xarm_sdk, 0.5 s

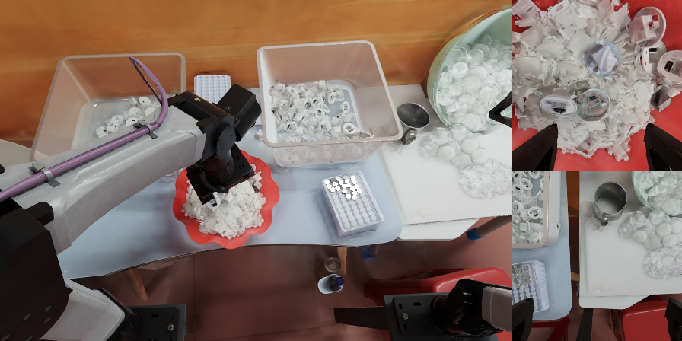R 274 -353 314, 47 0 -88, 2 -100 1, 90. L 257 119 106, 6 -6 -100, 48 -87 8, 59. Camera 23 78 652, 44 -4 -90, -4 -100 2
right.set_servo_cartesian([274.4, -352.8, 313.9, 179.1, -28.1, 1.6])
right.set_gripper_position(850)
left.set_servo_cartesian([257.4, 119.0, 106.0, 175.3, -1.6, 28.8])
left.set_gripper_position(564)

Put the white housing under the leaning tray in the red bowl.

right.set_servo_cartesian([274.3, -352.7, 313.9, 179.1, -28.1, 1.6])
left.set_servo_cartesian([323.3, 100.7, 114.6, 175.7, 6.3, 53.2])
left.set_gripper_position(567)
